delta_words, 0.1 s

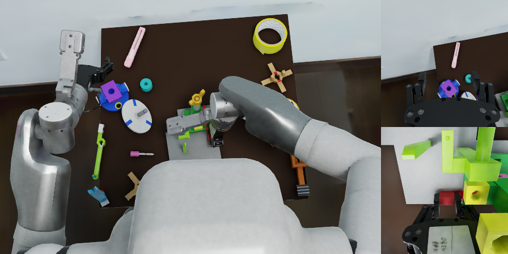R 58 1250 342, -13 99 -3, -15 1 99, 23. L -228 987 447, 6 59 81, 100 2 -9, 70. Camera 1291, 0 96 28, 100 0 0

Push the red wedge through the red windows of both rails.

R up 1 away 2 open 13
